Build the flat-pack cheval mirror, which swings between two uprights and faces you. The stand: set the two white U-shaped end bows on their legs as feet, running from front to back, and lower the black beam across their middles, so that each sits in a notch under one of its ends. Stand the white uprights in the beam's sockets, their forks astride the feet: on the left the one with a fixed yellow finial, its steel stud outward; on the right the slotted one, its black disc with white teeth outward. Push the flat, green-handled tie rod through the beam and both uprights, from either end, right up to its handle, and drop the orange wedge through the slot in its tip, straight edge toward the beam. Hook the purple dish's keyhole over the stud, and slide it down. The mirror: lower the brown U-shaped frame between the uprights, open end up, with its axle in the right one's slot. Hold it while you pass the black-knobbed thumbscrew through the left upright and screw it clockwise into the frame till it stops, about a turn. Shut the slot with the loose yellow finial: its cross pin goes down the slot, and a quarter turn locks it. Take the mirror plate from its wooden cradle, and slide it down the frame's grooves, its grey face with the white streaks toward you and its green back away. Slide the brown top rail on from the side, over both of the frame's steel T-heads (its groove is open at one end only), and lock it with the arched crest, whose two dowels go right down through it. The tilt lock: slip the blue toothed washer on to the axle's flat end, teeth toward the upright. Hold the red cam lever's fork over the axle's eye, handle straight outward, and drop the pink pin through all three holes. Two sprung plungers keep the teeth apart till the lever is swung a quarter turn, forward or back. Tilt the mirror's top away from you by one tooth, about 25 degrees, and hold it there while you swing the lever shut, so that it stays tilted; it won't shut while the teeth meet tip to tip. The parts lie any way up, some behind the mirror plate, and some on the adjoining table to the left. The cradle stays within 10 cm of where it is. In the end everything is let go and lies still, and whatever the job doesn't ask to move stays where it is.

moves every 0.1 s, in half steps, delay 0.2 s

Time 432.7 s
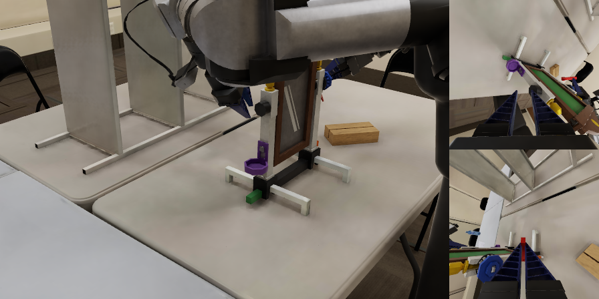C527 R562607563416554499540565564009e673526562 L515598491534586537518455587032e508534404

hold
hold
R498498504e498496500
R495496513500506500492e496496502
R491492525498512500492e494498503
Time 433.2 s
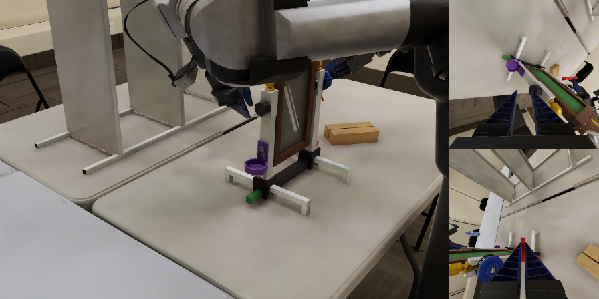C527 R562607564416554499541565564009e673526562 L515598491534586537518455587032e508534404

R486488536496518502492e492498503
R484486548494522503492e492502503
R482484554494526503492e490500503
R483484562494530501492e488500503
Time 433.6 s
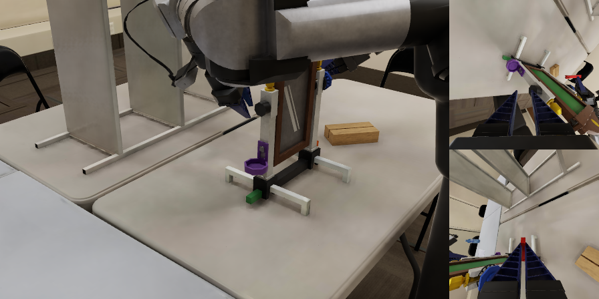C527 R560605570415553507547567558009e672526562 L515598491534586537518455587032e508534404

R486484566490534501492e488502503
R490484570488536499492e486500504
R496488569488538497492e484500504
R500492566486540498492e485500506
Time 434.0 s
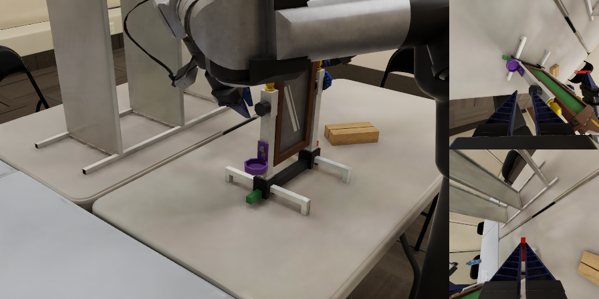C527 R557602583419554523558571540009e670526563 L515598491534586537518455587032e508534404

R507496560481540496492e482498504
R514500551479540492492e482496504
R519506540479538490492e480496504
R521510526477536489492e480496504
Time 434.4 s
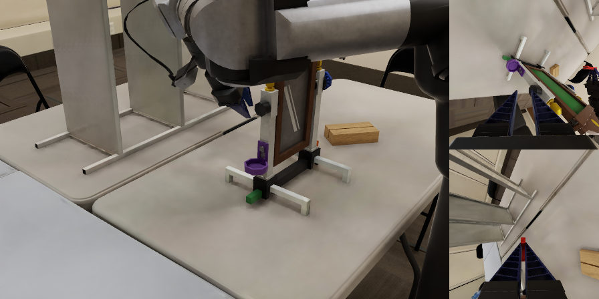C527 R559602595430561538569572511009e667525564 L515598491534586537518455587032e508534404

R525514511472534487492e480496504
R526512495470532485492e480496504
R526512483470528483492e480494504
R522508467468524484492e480494504
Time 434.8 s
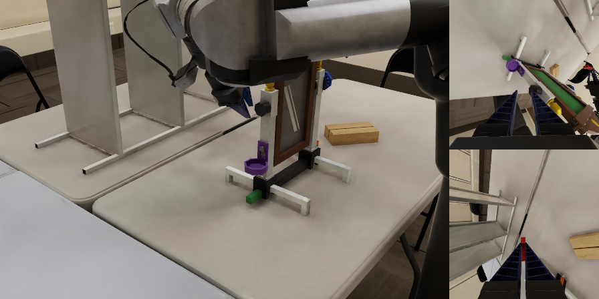C527 R565605599448575540574563478009e663524565 L515598491534586537518455587032e508534404

R523506455466522484492e482494502
R520502445466516484492e482492502
R519496439468512484492e484492502
R518492433468510486492e484492502
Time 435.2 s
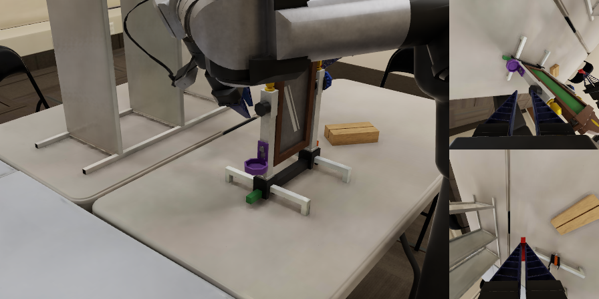C527 R570607590465590527575544450009e659523566 L515598491534586537518455587032e508534404

R514486430468508488492e486492502
R514482434472504487492e486494502
R511478436474502487492e486494502
R509478443477500491492e486494502
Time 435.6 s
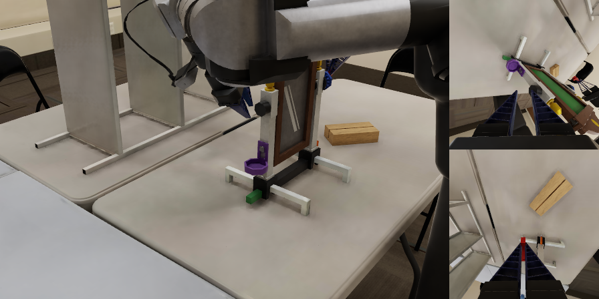C527 R575606575477597505575522437009e657521566 L515598491534586537518455587032e508534404

R506478451479500492492e490494501
R507480461483500494492e492496501
R503486473489498495492e494498501
R502492486496500496492e496498500
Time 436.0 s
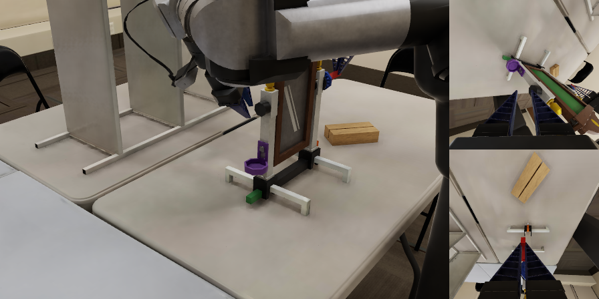C527 R577601563484598489576505435009e654520566 L515598491534586537518455587032e508534404

R499496494e498500500
hold
hold
hold
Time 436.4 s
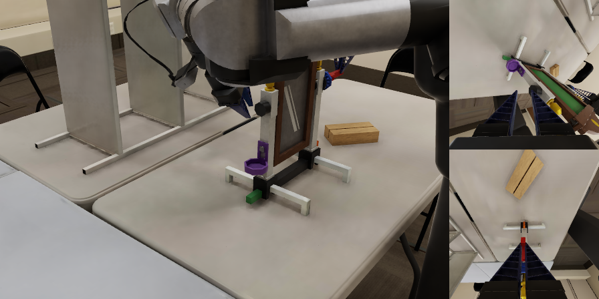C527 R577600560485598485576501435009e654520566 L515598491534586537518455587032e508534404

hold
L498504498e500500498
L489514493496496504500e502502496
L478528484493490507500e501506492
L469542475491488507500e503510488
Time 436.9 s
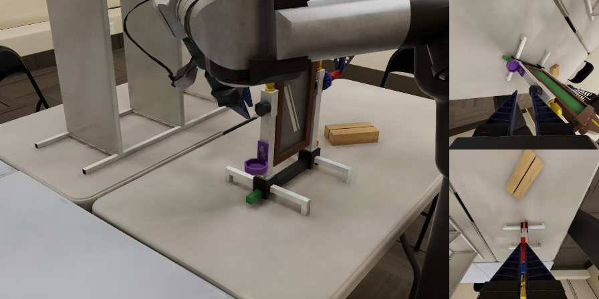C527 R577600560485598485576501435009e654520566 L515599491533587537518456588032e508534404

L458554465489484509500e504512483
L446564454486480514500e506514479
L443572440482478516500e507516477
L440576433482476518500e507518475
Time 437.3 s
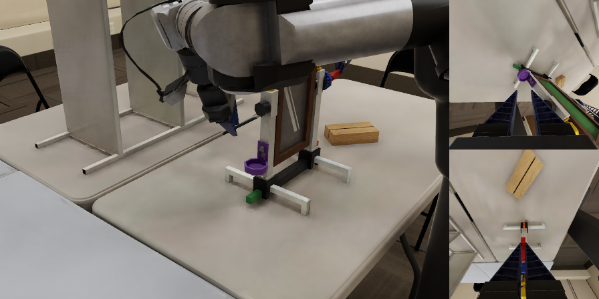C527 R577600560485598485576501435009e654520566 L506608485523592533511464592032e509536401

L435578423480474520500e509518471
L431576411479474523500e511518471
L430574402481474524500e512518468
L431572395481476524500e514516464
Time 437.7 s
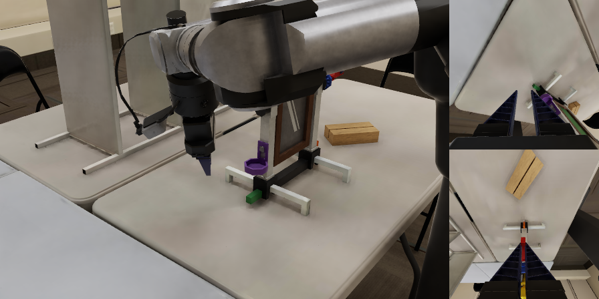C527 R577600560485598485576501435009e654520566 L494622472505597524499476597032e510539397

L434566387479478527500e516516466
L436560383479478529500e518514464
L444552380481482528500e520512461
L450544381483486530500e521510459
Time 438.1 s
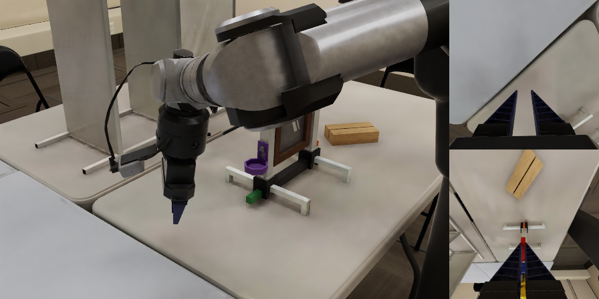C527 R577600560485598485576501435009e654520566 L478637450482598508484489598032e513542390

L456534382485488530500e522508461
L463526390487492528500e522506463
L468520395487494528500e522504465
L477514404489498525500e522502467
